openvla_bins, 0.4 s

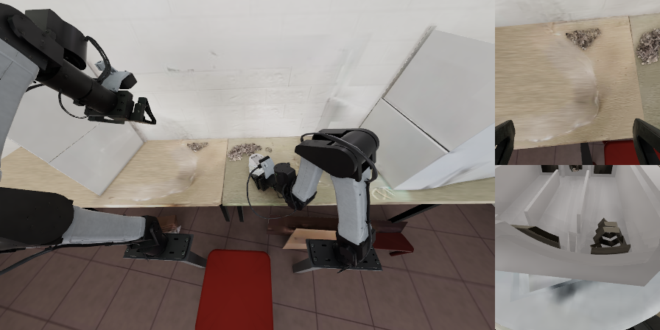R 49 33 687, -56 -32 76, 78 -50 36, 66. L -331 -133 438, 6 17 98, 100 4 -6, 98. Camera 569, -2 -63 -78

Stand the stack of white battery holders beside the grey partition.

128 127 127 129 127 129 213 160 137 138 140 141 143 255
